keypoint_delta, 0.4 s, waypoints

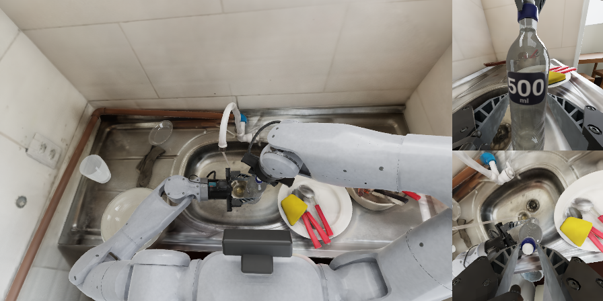R 19 695 279, -20 97 14, 86 24 -46, 27. L 1 818 291, 98 17 6, 4 10 -99, 60. Camera 882, -10 88 47, 99 11 0

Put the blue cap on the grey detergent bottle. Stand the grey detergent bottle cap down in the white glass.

R500506500523507488476494512 L500500500499496540502504459
